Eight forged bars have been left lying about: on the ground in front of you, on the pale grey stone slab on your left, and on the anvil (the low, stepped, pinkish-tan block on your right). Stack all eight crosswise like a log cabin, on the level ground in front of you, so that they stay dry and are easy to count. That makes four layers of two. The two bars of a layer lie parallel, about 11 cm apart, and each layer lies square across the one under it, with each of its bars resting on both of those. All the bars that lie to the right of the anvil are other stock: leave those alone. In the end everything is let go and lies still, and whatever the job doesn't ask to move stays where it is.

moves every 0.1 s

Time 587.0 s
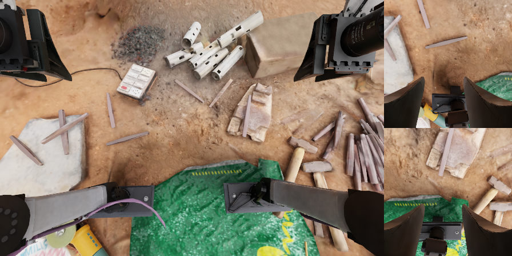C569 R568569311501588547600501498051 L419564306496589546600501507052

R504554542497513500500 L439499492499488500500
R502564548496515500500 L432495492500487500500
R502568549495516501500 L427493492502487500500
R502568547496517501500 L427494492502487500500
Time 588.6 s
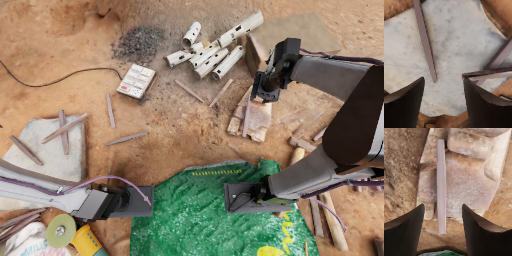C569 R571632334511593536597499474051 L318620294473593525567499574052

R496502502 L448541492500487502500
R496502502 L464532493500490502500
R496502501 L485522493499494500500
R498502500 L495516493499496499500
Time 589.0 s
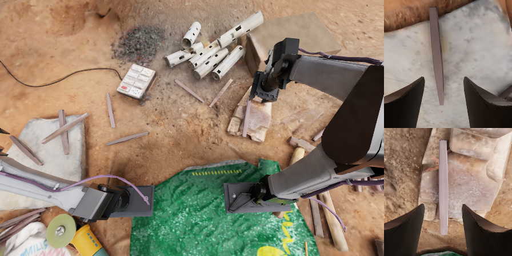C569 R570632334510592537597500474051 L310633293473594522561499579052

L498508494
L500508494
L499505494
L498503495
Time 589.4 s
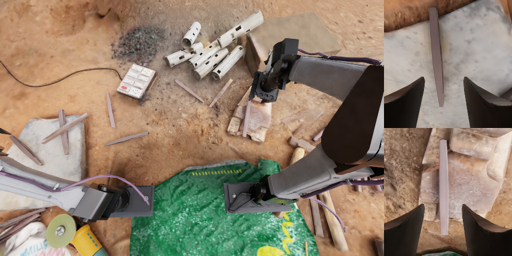C569 R570633334511592537596500473051 L310634293473594521561499579052

L498503495
L498503495
L498502495
L499502496
L499502498
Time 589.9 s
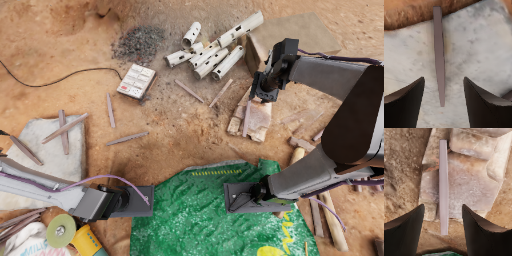C569 R570633334511592537596500473051 L309634291473594521559499580052

L500502499
hold
L501502500
hold
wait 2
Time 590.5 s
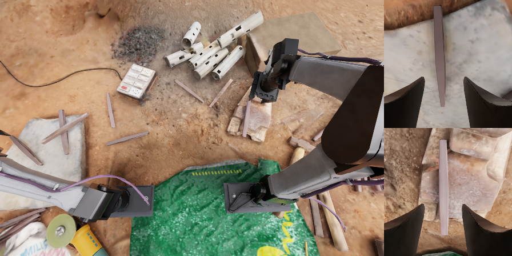C569 R570633334511592537596500473051 L309635291473594521559499581052

hold
L501508498499500498500
L502516495497500497500
L505532489495499493500
L506542484493499490500
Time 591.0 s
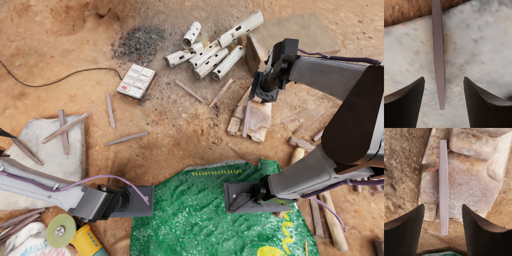C569 R570633334511592537596500473051 L311642289479596517559499581052

L507543484492499490500
L503537488493500493500
L499519495496500497500
L495506499498501501500
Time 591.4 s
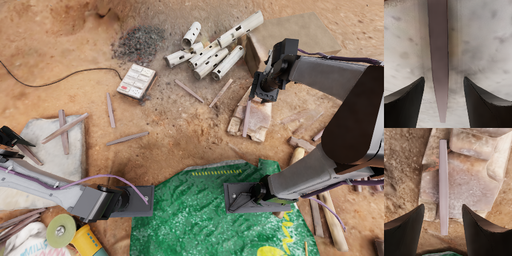C569 R570633334511592537596500473051 L315656285490599509557498582052

L494500500
L496500500
L496500500
L496500500
L496500500
L496500500
L496500500499501501460
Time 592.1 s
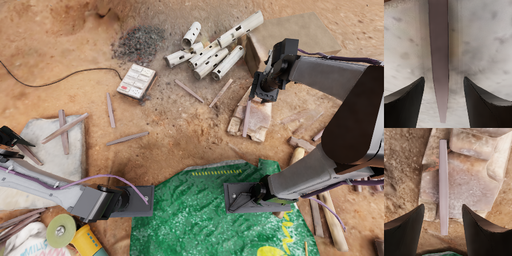C569 R570633334511592537596499473051 L315656285490599509557498582043

L496500500499501501460
L497499500499501501467
L499499500500501501483
L499499500500501501483
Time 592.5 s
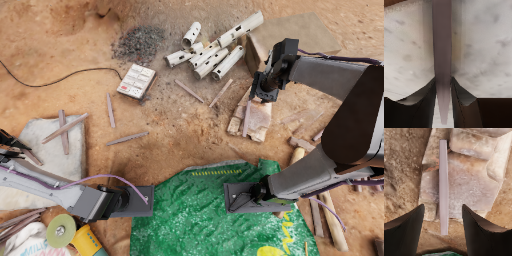C569 R570633334511592537596499473051 L314656285489599509557499582018

L500499500499501500483
L499490501500501501490
L497481501
L501458502
L504435505501502504490
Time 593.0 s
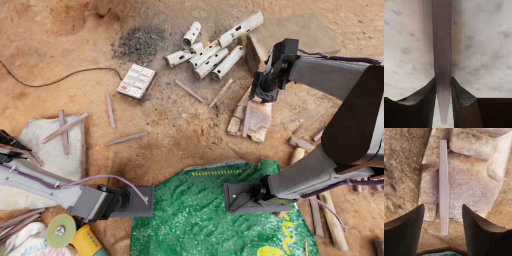C569 R570633334511592537596499473051 L317655283494600506558499581018

L520424513504505507490
L536416519505509509490
L560416525505513509490
L570428532507517510490
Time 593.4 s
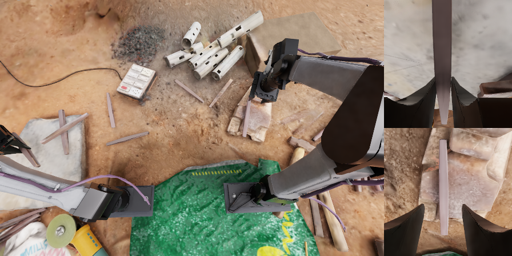C569 R570633334511592537596499473051 L330642284492600505565501576018

L580451532506518506490
L587469526504517502490
L586478523504516501490
L584477523505516502490
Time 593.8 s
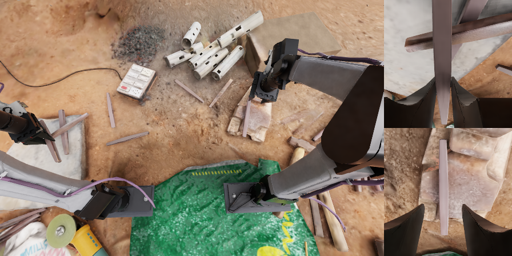C569 R570633334511592537596499473051 L359638291493600506579501561018

L582474524507515503490
L581474525508515504490
L583477524507513503490
L585481523506513501490
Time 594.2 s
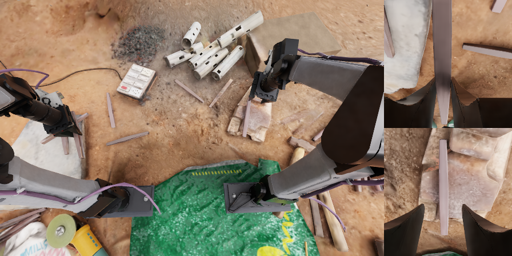C569 R570633334511592537596499473051 L383635297493599510589502545018

L585484522506512501490
L584485520506511501490
L584485519506510500490
L584485519506509500490
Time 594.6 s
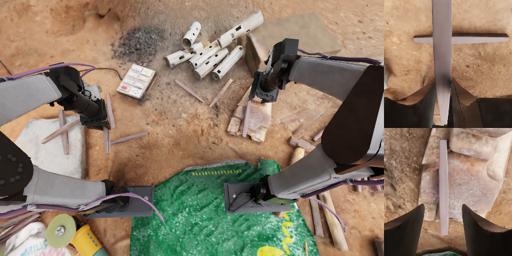C569 R570633334511592537596499473051 L415634303496599511597501523018

L584487521506509499490
L585487522505508499490
L584487522505508498490
L583486524505507498490
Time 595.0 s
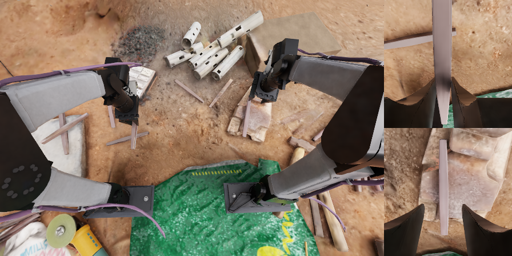C569 R570633334511592537596499473051 L443634308498599513600502505018

L568495524506505498490
L555504521506503497490
L530528509503499498490
L514546500501497499490
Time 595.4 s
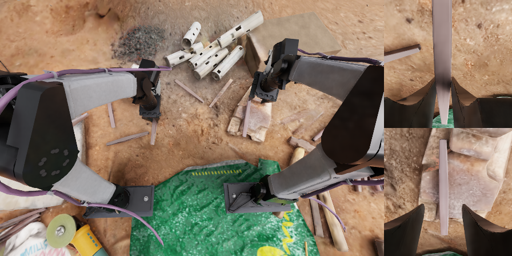C569 R570633334511592537596499473051 L459642315500599517600500498018

L504554492499497500490
L501557483495498501490
L503539487497498500490
L505520493
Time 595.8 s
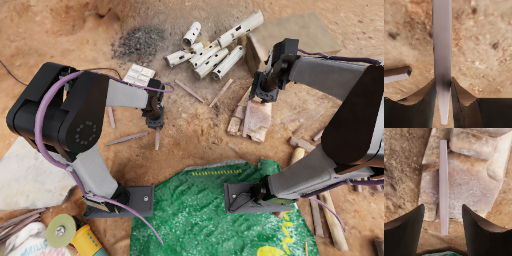C569 R570633334511592537596499473051 L458661312498599514600502500018

L506503497
L506496499
L506495497
L506495497
L506495497
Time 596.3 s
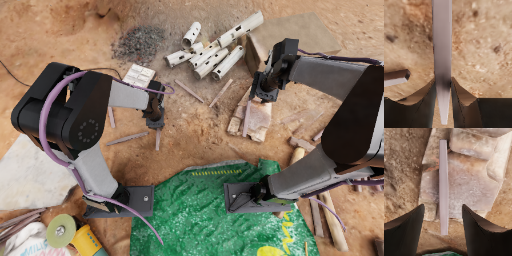C569 R570633334511592537596499473051 L458663312498599515600502500018

L506495497
L505495497
L504495499
L503494501
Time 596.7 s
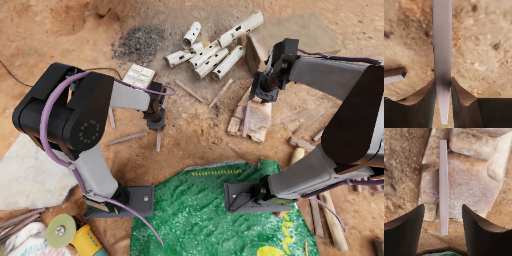C569 R570633334511592537596499473051 L459663311498599514600502501018

L503494502
L502494502
L502494503
L502496502
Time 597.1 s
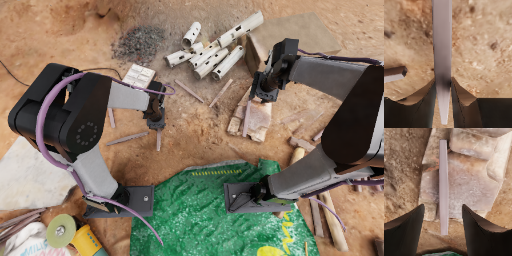C569 R570633334511592537596499473051 L459662311498599515600502502018

hold
hold
hold
hold
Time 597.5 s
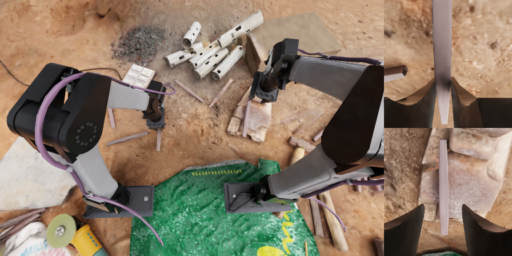C569 R570633334511592537596499473051 L459661311498599515600502501018

hold
R498508497498500501500 L502505502
R497516493497500501500 L504510502
R495533484494500502500 L505516503
R492546476491499503500 L505522501499500499490
R491549474489499503500 L502521497
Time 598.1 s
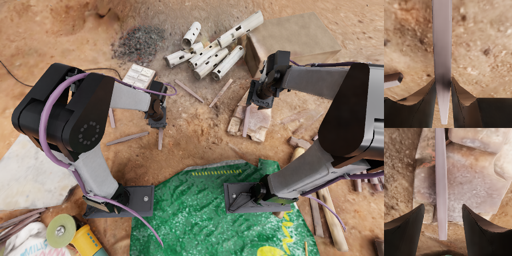C569 R569644329510595531596499474051 L461663313500598518600500501018

R490546475489499503500 L500518495496499500490
R492532484493500503500 L499513496
R494521489496500503500 L499511497
R496509496 L499512497
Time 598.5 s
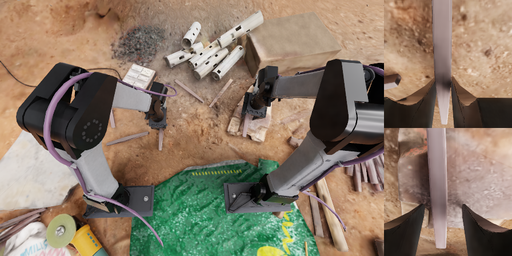C569 R568654323508597523597498475051 L461664312500599517600500501018

R496504499 L499512497
R496503499 L499513498
R496503499 L499511500
R496503499 L500507502
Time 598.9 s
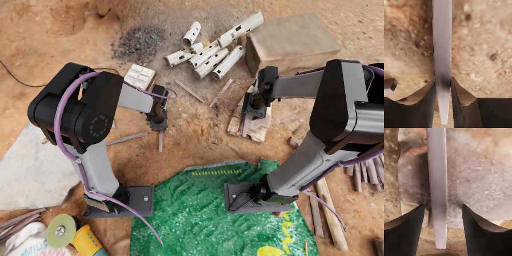C569 R568655323508597523597498475051 L461668311499599515600500501018

R496503499 L500503502
R496503499500501502460 L500503502500500500529
R496503499500501502460 L500502502500500500529
R495502498499501503468 L500502501500500500523
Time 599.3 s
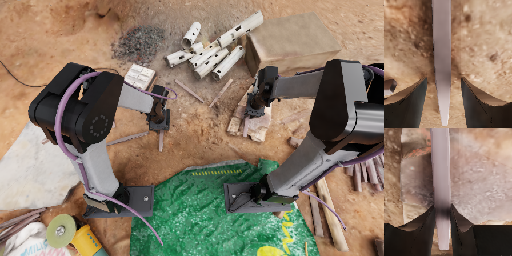C569 R567655324508597524597499475019 L461668311500599515600500501045

R498503497499501501482 L500502501
R498503497499501501483 L500502501
R498503497499501501483 L499502500
R498502497 L499502501
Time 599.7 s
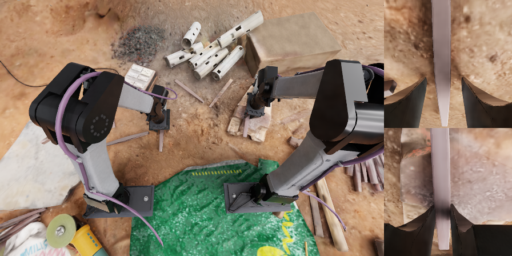C569 R567655324508597524597499475019 L461668312500599515600500501046

R498493499 L500495502
R498483500500501501490 L500489502501500500500
R495464505502501501490 L497472503
R492445511505500501490 L494456505503501500500
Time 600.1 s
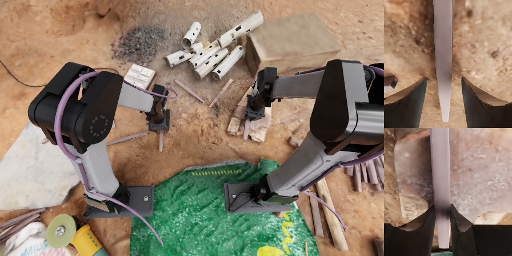C569 R566654318507599515597497475019 L460666310498599511600501501046

R474439519509498500490 L479435515507506499517
R458435529515496500490 L464423522510510498517
R438447525515495501490 L440420521510515499510
R428461514511495502490 L427422516509520500500
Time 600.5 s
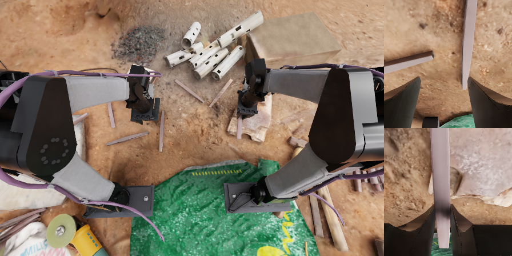C569 R550644318504599516599499483019 L447644314501599515600500496063

R424474506507497502490 L421426511508524501500
R423479503505498501490 L420428508508527501500
R422480506506499501490 L421441508507529500500
R421482507506499502490 L421454508506530500500
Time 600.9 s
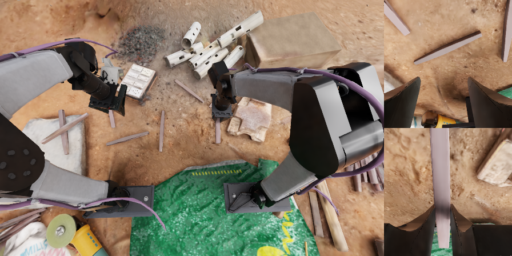C569 R527642313503599514600498493019 L423625316504599516598499482063

R420488504505499502490 L422472507506531500500
R419490503504499502490 L423488506504531500500
R422505505505499503490 L424499503503530499500
R424518507506499504490 L424500504503530499500
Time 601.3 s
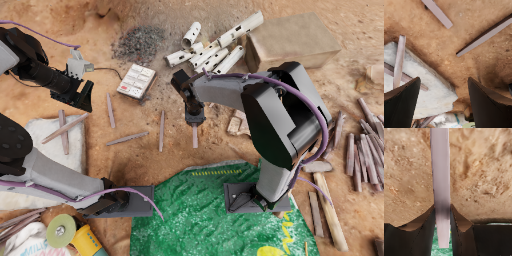C569 R499647309502599512600498502019 L393618318510598517591499458063

R447531507505501503490 L427498505505529499500
R466537507504502502490 L431498507506527500500
R485525508504503501490 L447506503504522501500
R493513510504503501490 L461514500502518502500
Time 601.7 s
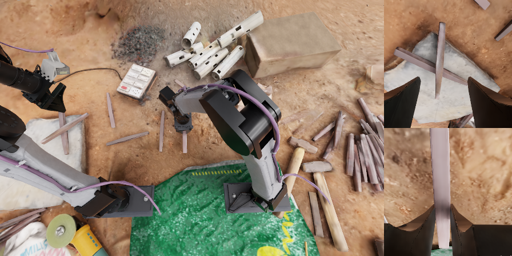C569 R490662307502599511600498502019 L372619320512598518581500442063

R495498510504502502490 L482520494499513500500
R495493509504501502490 L493521490497508499500
R496492507503501501490 L498514490497505499500
R497492507503501501490 L500510490497502499500
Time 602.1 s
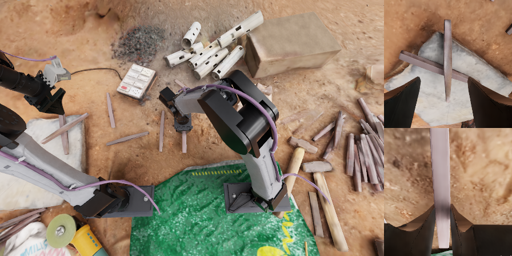C569 R490663308502599512600498501019 L367623320513598517575501434063

R496492508503501501490 L500510489497501499500
R496492508503501501490 L501510488496501499500
R496492508503501501490 L501509488496501498500
R496492507503500501490 L501508488496500498500
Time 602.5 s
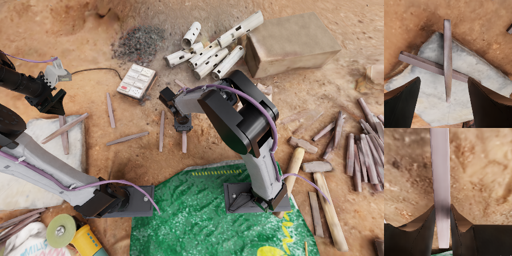C569 R490663308502599513600498501019 L367624320514598516574501433063

R496492507503500501490 L500506490497500499500
R496492506 L500505493
R495492506 L501502497
R495493505
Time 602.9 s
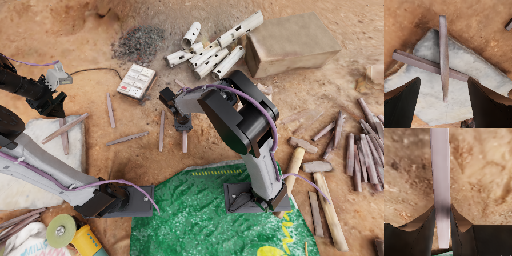C569 R490663308503599514600497501019 L367626318514598514574499433063

R495493505
R496494504
R496494503
R497495502
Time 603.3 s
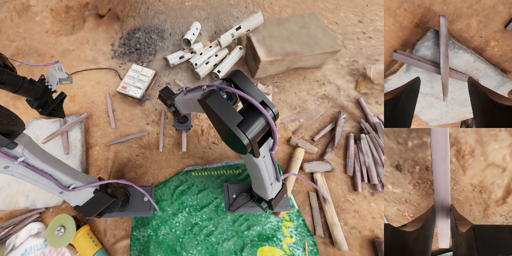C569 R489663309502599514600498501019 L367626318514598514574499433063

R498495502
R499496501
R499496501
R499498500
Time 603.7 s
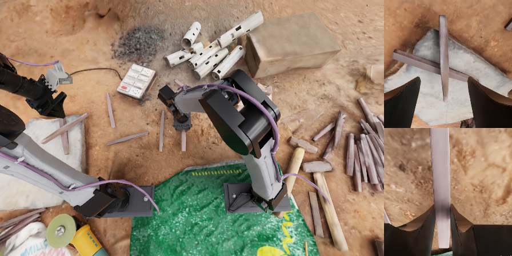C569 R489662310501599515600498501019 L367626318514598514574499433063

hold
hold
hold
R500505500 L497508497499500501500
R500510500498500500490 L493516494498499502500
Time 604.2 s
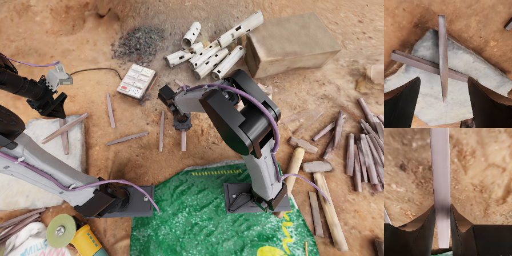C569 R489662310501599515600499501019 L367627317514598513574498433063

R500515500 L486532486494499505500
R500520501 L479544480492498507500
R501521499 L478549475489499507500
R503520497496501499490 L480547473489499506500
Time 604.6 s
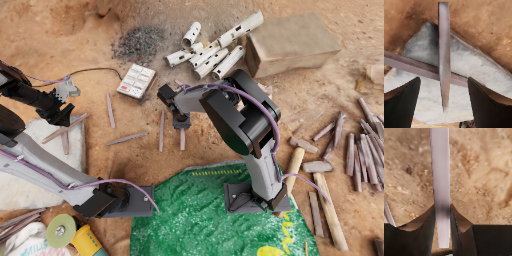C569 R487661311499598517600500501019 L362641312507599507576499435063

R505521495495501498490 L484533480492500506500
R505521495495500498490 L488522485494501505500
R505521495495500498490 L492510492496501503500
R506521494495501498490 L494504496498501502500
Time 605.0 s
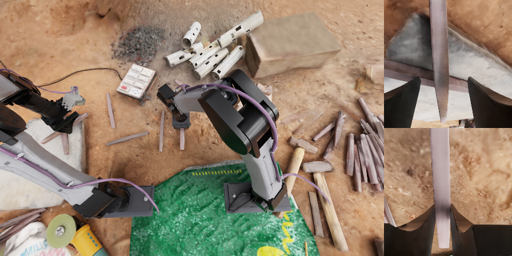C569 R487662312499599517600500501019 L359648308504600501576498434063

R506522494496501498490 L495502497
R504518496 L496502498
R503511498 L496502498
R503506498 L497502498
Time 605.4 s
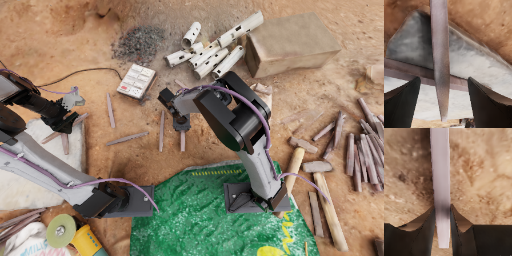C569 R488667310501599515600499501019 L359648308503600501575499434063

R503505497499500499529 L497502498499500501460
R503505497499500499529 L499502499499500500460
R504504497499500499523 L500501500500500500460
R504504497 L500500501500500500476
